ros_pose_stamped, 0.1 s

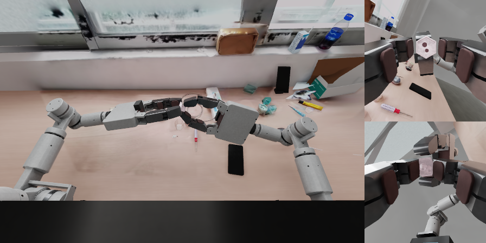R 463 -5 256, 17 96 23, -53 29 -80, 26. L 464 9 264, 4 -98 20, -90 5 43, 61. Base. Head 0 58. Camera 65 -1 797, 53 0 -85, 0 -100 0
right_pose: {position: {x: 0.4626, y: -0.0051, z: 0.2558}, orientation: {x: -0.572, y: 0.239, z: 0.169, w: 0.766}}
right_gripper: {position: 0.0258}
left_pose: {position: {x: 0.4638, y: 0.0092, z: 0.2639}, orientation: {x: 0.543, y: -0.326, z: 0.424, w: 0.647}}
left_gripper: {position: 0.0610}
base: {forward: 0.0000, left: 0.0000, turn_left: 0.000}
head: {pan: 0.000, tilt: 1.011}

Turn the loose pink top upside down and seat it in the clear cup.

right_gripper: {position: 0.0252}
left_pose: {position: {x: 0.4638, y: 0.0092, z: 0.2639}, orientation: {x: 0.543, y: -0.325, z: 0.425, w: 0.647}}
left_gripper: {position: 0.0495}
